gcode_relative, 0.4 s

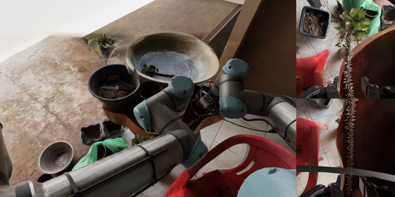R 641 -250 136, 15 3 -99, 77 62 14, 37. L 521 -68 138, 10 1 -99, 89 46 9, 46. Camera 153 -3 788, 63 6 -77, 9 -100 0

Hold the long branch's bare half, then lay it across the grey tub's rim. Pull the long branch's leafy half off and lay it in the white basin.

T1 G91 G1 X3.8 Y3.2 Z-15.6 A0.0 B-0.1 C0.5 S44.3
T2 G91 G1 X0.2 Y1.8 Z-15.6 A-0.5 B0.0 C0.6 S46.0
